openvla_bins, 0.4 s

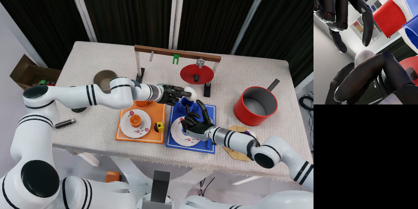R 137 -1 762, 3 -94 35, -49 29 82, 56, tips -26 92 124, -40 138 137, -37 79 86, -44 88 62, -63 86 55. L 126 -42 782, 100 -5 -8, 7 -20 98, 42, tips 6 91 120, 25 125 143, 24 83 82, 40 84 70, 57 81 61. Camera 834, 0 -47 -88

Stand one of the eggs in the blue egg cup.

172 136 106 157 145 79 154 128 128 128 128 128 128 128 128 128 128 128 128 128 128 128 128 128 128 128 128 128 0 128 128 128 128 128 128 128 128 128 128 128 128 128 128 128
